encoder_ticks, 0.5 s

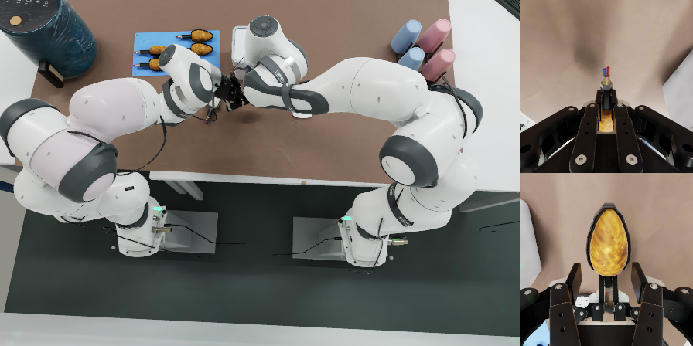R joints 3 6 43 -122 -2 129 134, 390 4 116, -1 6 -100, -100 -7 0, 54. L joints 11 -7 -54 -144 -68 149 -77, 384 43 80, 5 -57 -82, 100 8 0, 14. Camera -142 -28 1145, 24 1 -97, 4 -100 0
2079,2122,2536,665,2023,3516,3569,54,2177,1972,1434,412,1270,3740,1173,14

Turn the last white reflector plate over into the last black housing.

2042,1956,2475,583,2162,3465,3393,55,2144,1966,1425,379,907,3817,1487,0
